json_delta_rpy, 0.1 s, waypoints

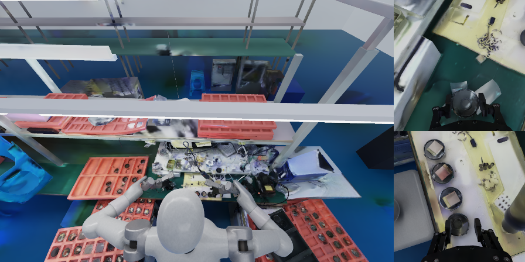R 350 -133 58, 17 51 -84, 97 -25 4, 37. L 407 196 34, 31 -50 -81, -87 -49 -3, 44. Camera -56 -49 1276, 65 3 -76, 3 -100 -1

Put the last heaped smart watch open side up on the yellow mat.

{"right": {"position": {"x": -9.1, "y": -89.6, "z": -1.0}, "rotation": {"roll": -0.3, "pitch": 1.6, "yaw": -19.2}, "grip": 0.54}, "left": {"position": {"x": -14.9, "y": -89.5, "z": 11.6}, "rotation": {"roll": -0.8, "pitch": -0.5, "yaw": -0.2}, "grip": 0.46}}
